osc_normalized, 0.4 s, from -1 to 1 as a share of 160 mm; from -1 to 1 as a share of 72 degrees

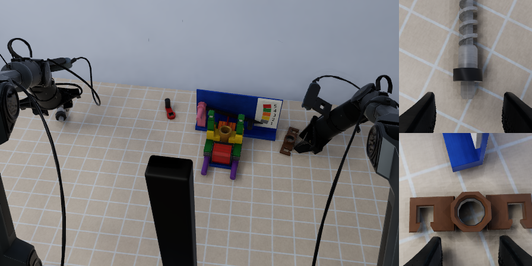R 492 -222 17, 14 49 -86, 96 -29 -1, 44. L 469 435 67, 40 20 -89, 45 -90 0, 47. Camera -191 -49 766, 67 10 -74, 15 -99 0

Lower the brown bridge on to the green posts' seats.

[0.051, 0.115, 0.002, 0.099, -0.040, 0.003, 0.12, 0.000, 0.000, 0.000, 0.000, 0.000, 0.000, 0.04]
